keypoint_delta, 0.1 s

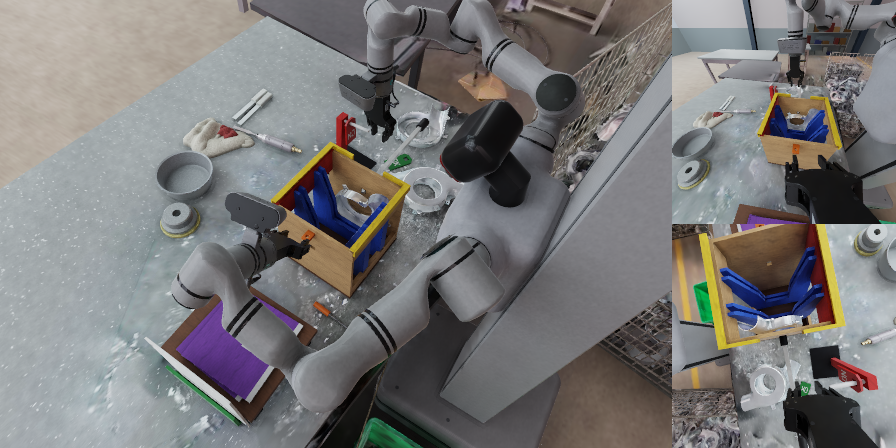R 115 845 850, 7 100 -2, -69 7 72, 33. L -85 788 489, 32 70 64, 90 0 -44, 44. Camera 1090, 0 83 56, 100 0 0

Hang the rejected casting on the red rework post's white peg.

R491491479505501505499499513 L500500500504500498496500502
